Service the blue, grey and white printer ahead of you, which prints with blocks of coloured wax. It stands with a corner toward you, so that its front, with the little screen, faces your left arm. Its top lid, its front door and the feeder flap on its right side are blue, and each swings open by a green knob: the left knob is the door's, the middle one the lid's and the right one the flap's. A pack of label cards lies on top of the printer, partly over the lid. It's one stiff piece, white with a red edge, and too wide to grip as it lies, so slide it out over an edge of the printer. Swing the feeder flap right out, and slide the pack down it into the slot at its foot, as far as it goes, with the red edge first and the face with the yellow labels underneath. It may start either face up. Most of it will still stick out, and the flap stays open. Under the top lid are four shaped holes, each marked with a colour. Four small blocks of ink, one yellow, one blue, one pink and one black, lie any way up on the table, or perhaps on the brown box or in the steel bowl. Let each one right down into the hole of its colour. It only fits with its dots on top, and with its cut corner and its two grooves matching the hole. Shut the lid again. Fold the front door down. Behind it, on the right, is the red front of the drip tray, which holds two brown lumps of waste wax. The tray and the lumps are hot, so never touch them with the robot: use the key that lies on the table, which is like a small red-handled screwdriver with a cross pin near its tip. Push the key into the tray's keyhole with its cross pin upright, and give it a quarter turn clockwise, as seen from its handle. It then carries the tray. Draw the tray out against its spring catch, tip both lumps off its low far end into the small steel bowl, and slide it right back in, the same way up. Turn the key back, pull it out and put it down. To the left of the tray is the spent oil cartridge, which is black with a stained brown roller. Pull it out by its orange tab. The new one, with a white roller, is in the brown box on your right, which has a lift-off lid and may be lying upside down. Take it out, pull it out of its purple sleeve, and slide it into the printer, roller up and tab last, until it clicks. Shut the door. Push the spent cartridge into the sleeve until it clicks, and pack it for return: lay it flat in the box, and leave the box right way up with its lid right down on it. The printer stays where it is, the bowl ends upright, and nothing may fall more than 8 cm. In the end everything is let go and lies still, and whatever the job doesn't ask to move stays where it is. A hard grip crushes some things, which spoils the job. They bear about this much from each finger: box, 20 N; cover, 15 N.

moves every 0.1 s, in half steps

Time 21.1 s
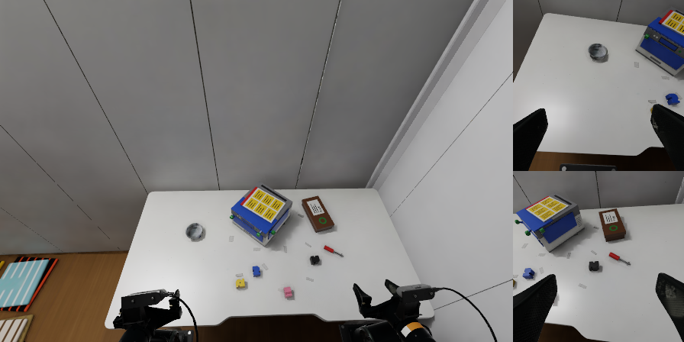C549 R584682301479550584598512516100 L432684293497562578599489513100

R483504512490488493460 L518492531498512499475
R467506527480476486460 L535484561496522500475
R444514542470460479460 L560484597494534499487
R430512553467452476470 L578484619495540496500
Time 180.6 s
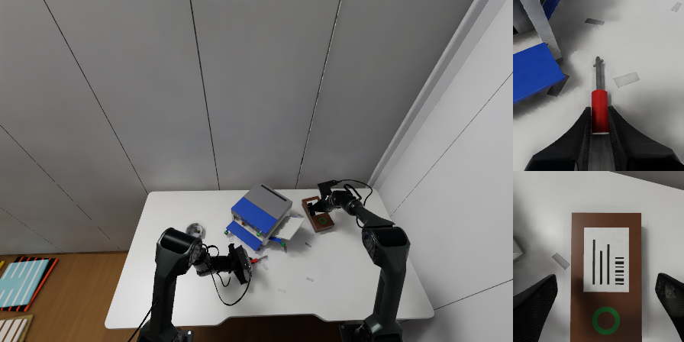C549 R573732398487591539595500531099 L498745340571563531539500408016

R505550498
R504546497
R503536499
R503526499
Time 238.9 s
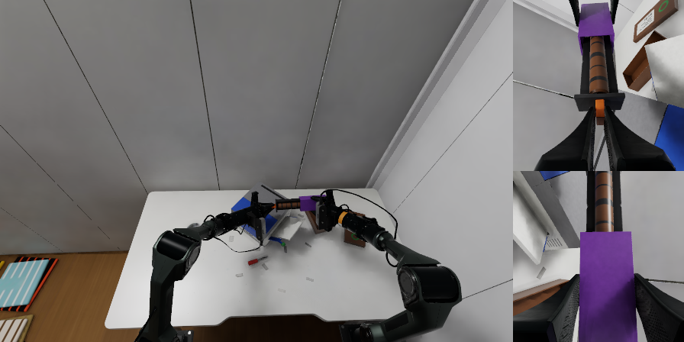C549 R555694379447547570490414550050 L518698378585518550510588453008

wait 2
R491500500 L506498501
R482500500 L511498501
R476502500 L515498501
R471504500 L518500500
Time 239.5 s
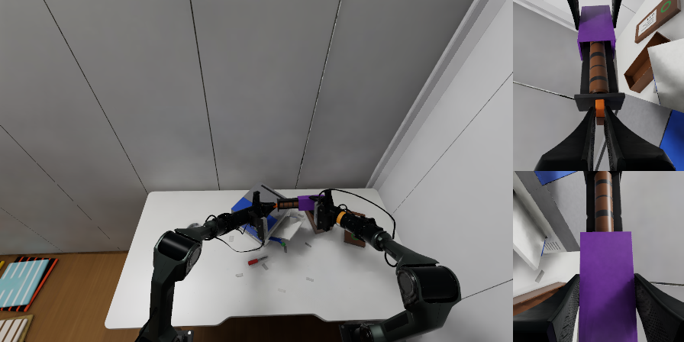C549 R553694379446546571491414549050 L520697379584517551510588454008

R471506500 L518502500
R471508501 L518502500
R471508501 L518504500
R467508500 L521502499
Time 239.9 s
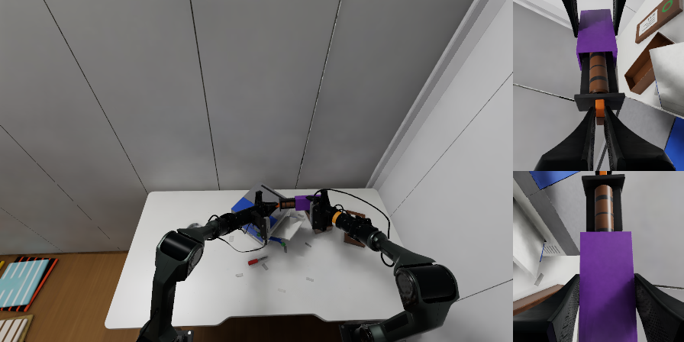C549 R550695380449547572491414549050 L522698379584518552510588454008

R459506498 L524500496
R452504495 L529496496
R445502494498492504490 L533492491
R440498491500490504490 L537488487503506499492
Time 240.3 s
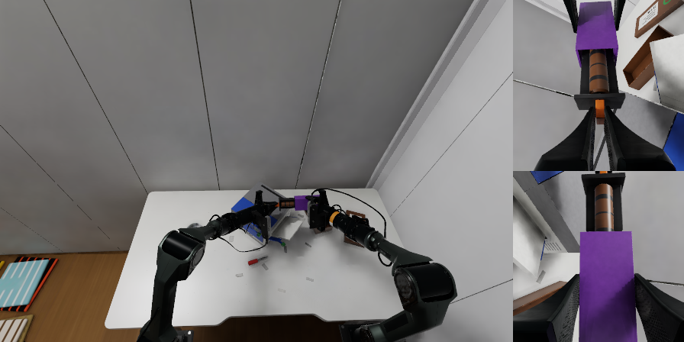C549 R550696381453549573491414551050 L522700381582520554510587452008

R436496489502488505490 L541484484504506497492
R433494488502486505490 L543480480504508495492
R431492487502484505490 L546478478505510494492
R429490486503484508490 L547476476507512495492
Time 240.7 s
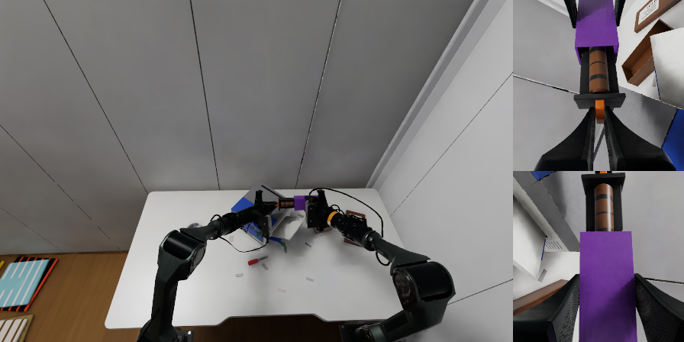C549 R550697381455550574491415552050 L522701383580522555510587451008

R430488484503482508490 L548472474507512495492
R430488484503482508490 L547470471507514495493
R430488484503482508490 L548470470508514493493
R438488486503482508490 L542472472508512493493
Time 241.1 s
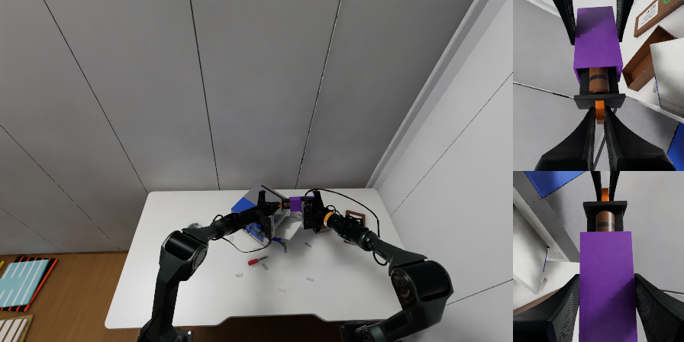C549 R545697380453550573490415552050 L525700381581521554509587451008

R461488493503488508490 L527478480507510495493
R465490494504490506490 L522480482506508496493
R467490495504490506490 L521480484504508495493
R469490494505490504490 L520482485504508495493
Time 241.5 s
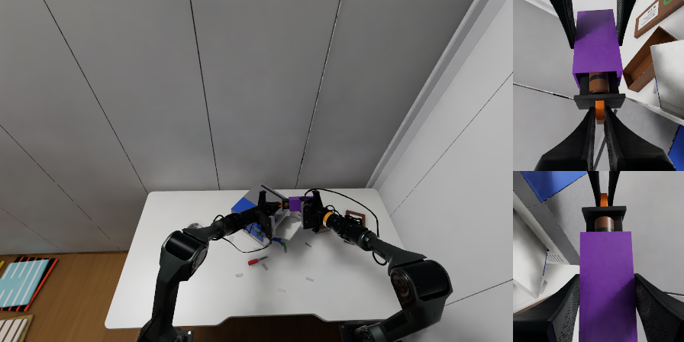C549 R545697380452549572491415552050 L525700381581521554509587452008

R471490495505490504490 L520482485504508495493
R471490495505490504490 L520482485504508495493
R472490493503490504490 L519482484504508495493
R472490493503492504490 L519484484504508495493
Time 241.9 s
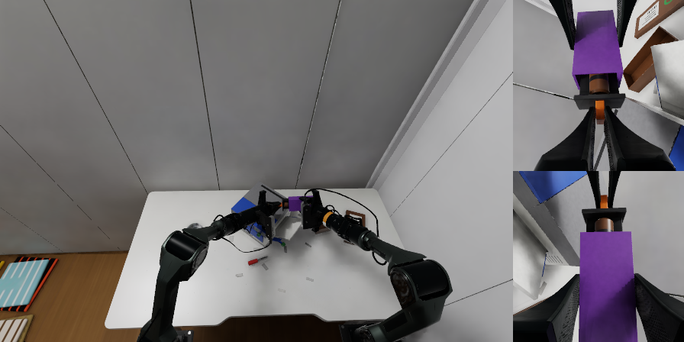C549 R544697380451549572491415552050 L525700381581521554510587452008

R474490494503492504490 L519484483504508495493
R472492493502490505490 L521484484504510495493
R469492494504490506490 L525484485503510495493
R467492495504488506490 L527484484503512493493
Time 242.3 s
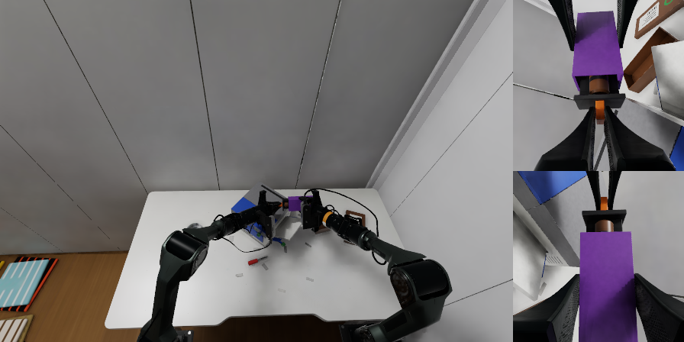C549 R544697380451549572491415552050 L526700382582521554510587452008

R463492493504486506490 L527482484503512493492
R463490493504486506490 L529482485503512493493
R461490493505488507490 L530480483503512493493
R466492493504490506490 L527484484503510495492
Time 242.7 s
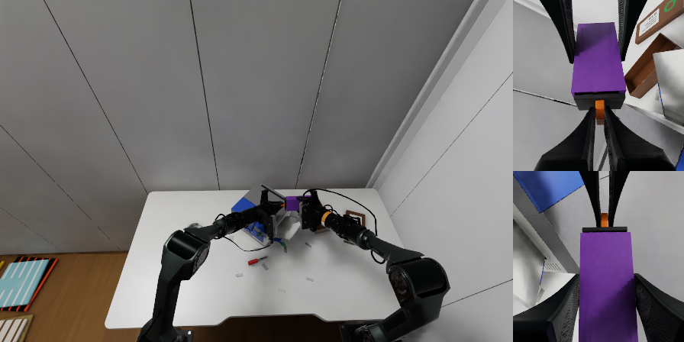C549 R542697380448547571491414550050 L528699381583519552510587452008

R470494492503492504490 L522488486502508496492
R472496493503492504490 L519490487502508496493
R473496492503492504490 L520490485502508496493
R473494492501492503490 L519490484502506496493
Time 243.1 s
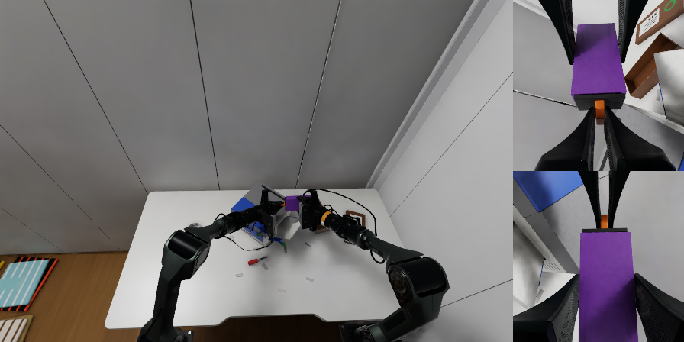C549 R542697381448547571491414550050 L528699382584519551509587452008

R473494492501492503490 L519490484500506496493
R471494491501492503490 L519490484500506496493
R473494492503492504490 L519490484500506496493
R473494492503492504490 L519490484500506496493
R471494491503492504490 L519490484500506496493
R487498496502496501490 L509496491501504498493
R500500500500500500490 L500500500500500500493
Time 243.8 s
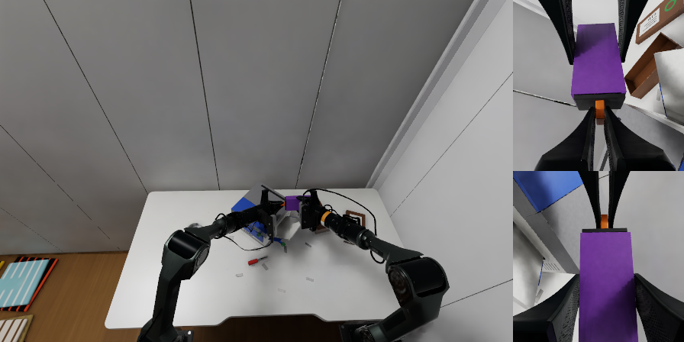C549 R542697381448547571491414550050 L528699382584519551509587452008

L501500498500500500514
L501500498500500500510
L501500498500500500517
L503504495500500500510
